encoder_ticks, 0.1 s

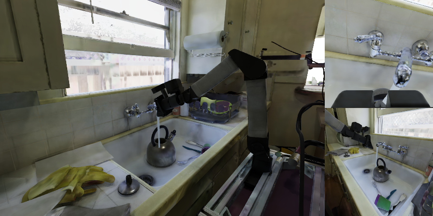R joints 8 99 59 17 12 -9, 489 25 153, 92 -9 -39, 1 -97 23, 0. Camera -77 617 408, 65 -72 -25, -74 -67 0
2139,3173,2715,2240,2189,1942,0

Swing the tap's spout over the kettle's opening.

2156,3161,2787,2147,2225,2106,0
